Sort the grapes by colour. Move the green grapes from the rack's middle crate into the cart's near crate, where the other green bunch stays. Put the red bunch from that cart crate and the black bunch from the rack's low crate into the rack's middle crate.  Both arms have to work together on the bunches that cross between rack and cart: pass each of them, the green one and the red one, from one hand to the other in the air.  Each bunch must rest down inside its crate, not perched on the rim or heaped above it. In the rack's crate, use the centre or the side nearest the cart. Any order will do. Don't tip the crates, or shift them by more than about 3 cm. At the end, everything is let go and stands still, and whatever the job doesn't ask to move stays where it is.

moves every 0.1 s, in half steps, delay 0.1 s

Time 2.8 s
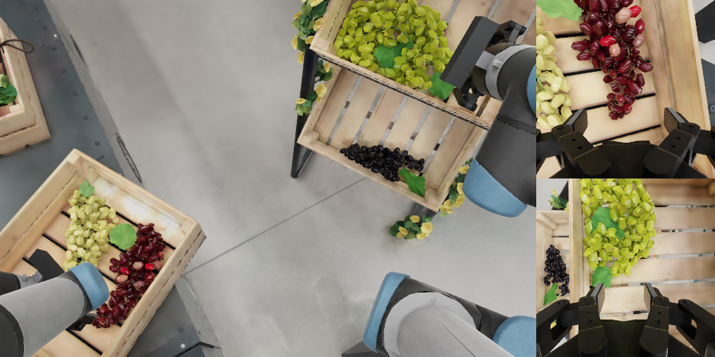C566 R586644369508571570540433563045 L400739279530595502575478437085

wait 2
R505506506 L503510500
R509516511497500500500 L507520500
R525542530490498500500 L516554501
R540564545486498500500 L527582504
R556594566480496501500 L537616504
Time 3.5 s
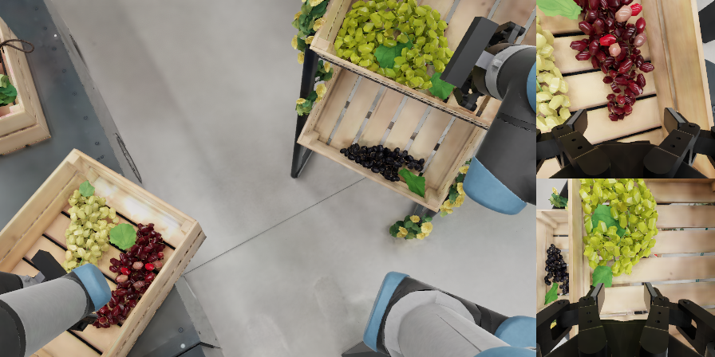C566 R588648371507573568540435565045 L401743280530595502575478437085

R568616581476496500500 L545640505
R569632590477498498500 L544636504
R567640593480498498500 L541626504
R557634586485500497500 L532600503
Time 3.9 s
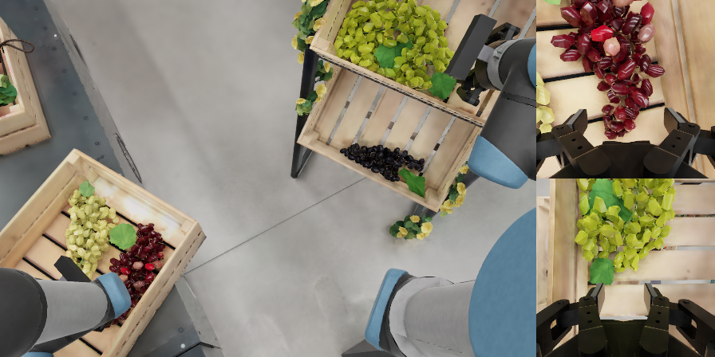C566 R594660379506578562539441571045 L405757280530595502575478437085

R547628579491502496500 L525580503
R533606567495502497500 L518552503
R522586559 L510532502
R506558548 L506516502500502500460
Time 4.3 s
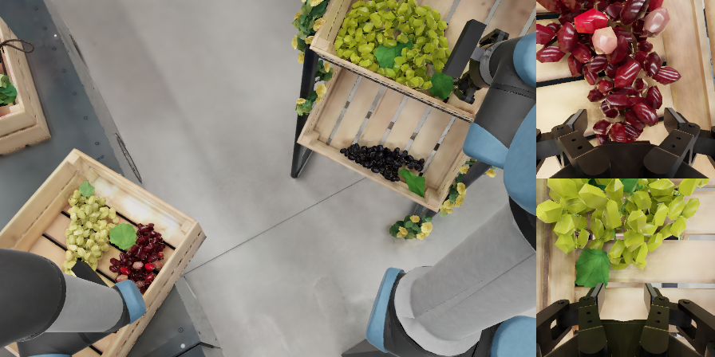C566 R600675388508581557539444574045 L409767280530595502575478437085

R494534540502500497500 L503506502500502500460
R487516532 L502502501500502500460
R483506527504500498500
R482500522 L502498501500500500460
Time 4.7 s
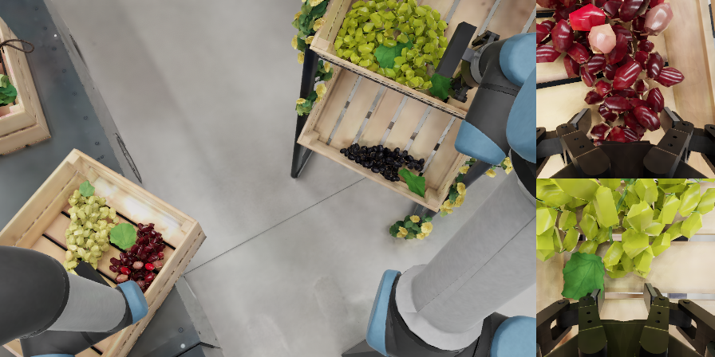C566 R600681394509581558538444573045 L409768281530595502574478437066

R483498520504500501500 L498494499500500500460
R482496519 L498492499500500500460
R482496519504498501500 L498492499500500500460
R483496517 L498492499
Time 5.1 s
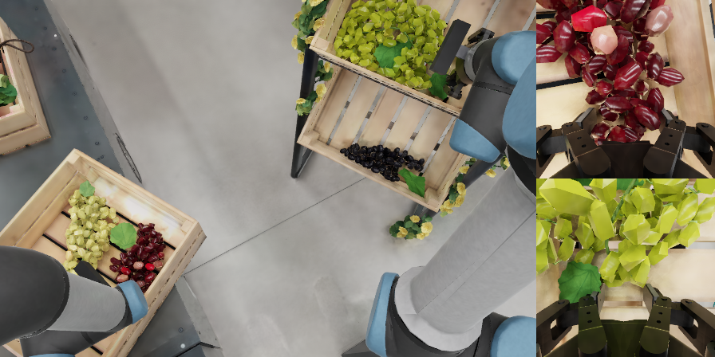C566 R598681395509581559539443573045 L409768281530595502574478436067

R484496516 L498492499
R500500500500500500500 L500500500
L500500500
hold
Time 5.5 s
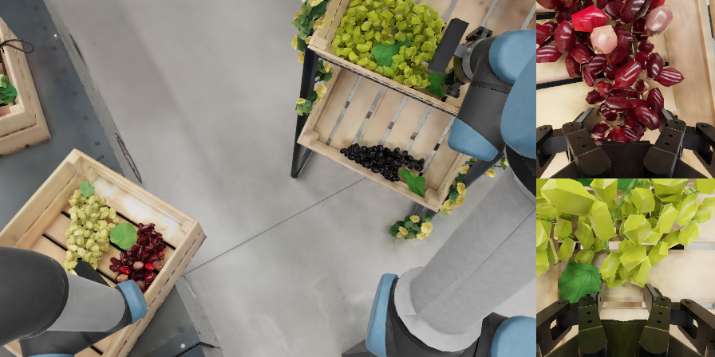C566 R598681396509580559539443572045 L409768280530595502574478436066

hold
R505498496502498501500
R509496491504498501500
R509496491
R507496493
R505496496
R503496500
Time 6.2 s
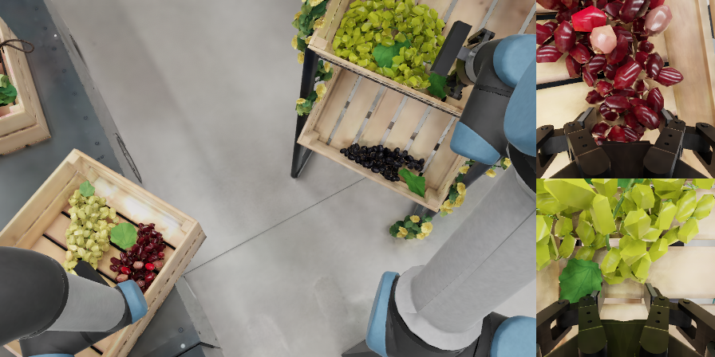C566 R599681395508580560539442572045 L409768281530595502574479436066

hold
hold
hold
R496500502
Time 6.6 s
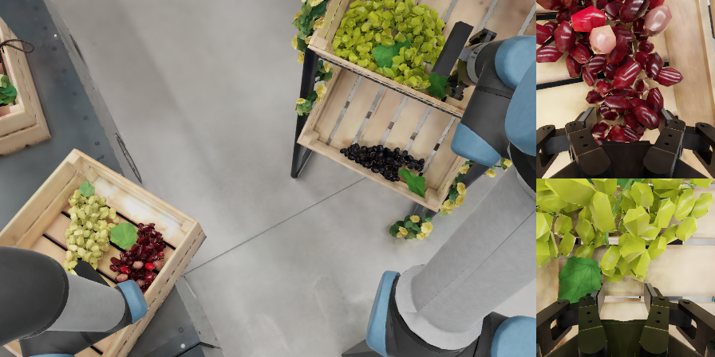C566 R599680395508579561538441571045 L409768281530595503574479436066

R495500504
R494500505
R491500509
R490502510
R490502510
R489504512
R488504511
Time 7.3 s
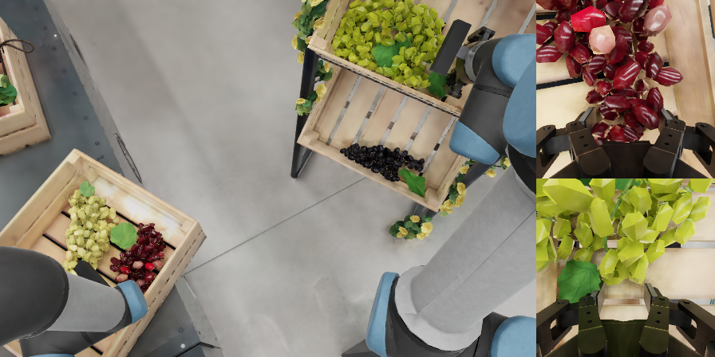C566 R598680396509579561538441571045 L409768281530595503574479436066

R488504511
R486504510
R487504508
R488504506
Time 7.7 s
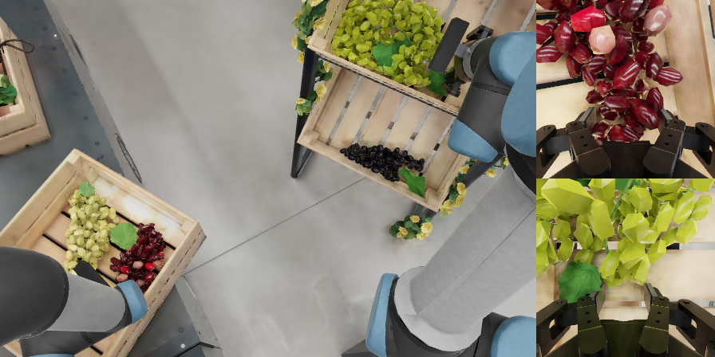C566 R598680397509579561538441571045 L409768281530595503574479436066

R489504505
R489504505
R490504503
R490504503
R489504502
R489504502
R489504502
R490504503
R490504503
R490504503
R490504503
R486492500499496504500
R483480496499496504500
R473454486500494507500
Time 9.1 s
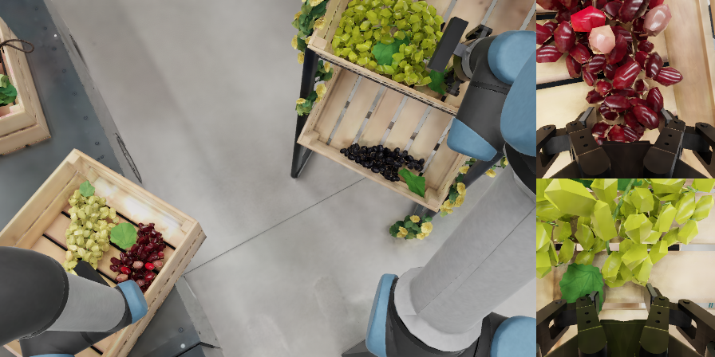C566 R598680397509579560538441571045 L409768281530595503574479436066

R466430479500492510500
R459414469504490512500
R450406460504488515500
R442402457505488513500
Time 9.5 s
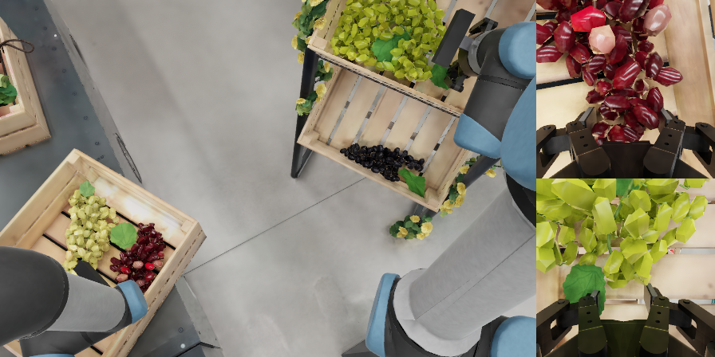C566 R596672395506579561539442572045 L409768281530595503574479436066

R436400455507488515500
R427400461508490510500
R421400467509492509500
R413402474511496505500
